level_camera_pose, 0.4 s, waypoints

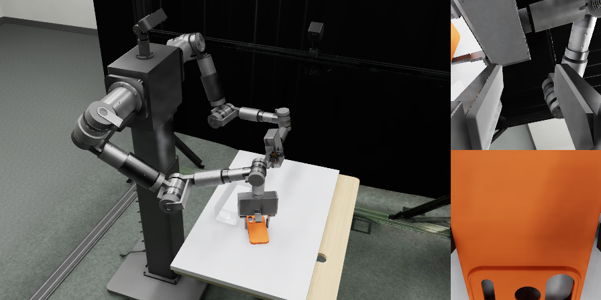R 125 1281 1338, 0 100 0, -100 1 -7, 79. L 174 1119 1540, -35 0 -94, -25 -96 9, 29. Camera 1298, 0 56 83, 100 0 0
R531820584500600500400501493079 L544780635465500406475404509029

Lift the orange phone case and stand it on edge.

R531821584501600500400501493080 L544781635465501406475403508030
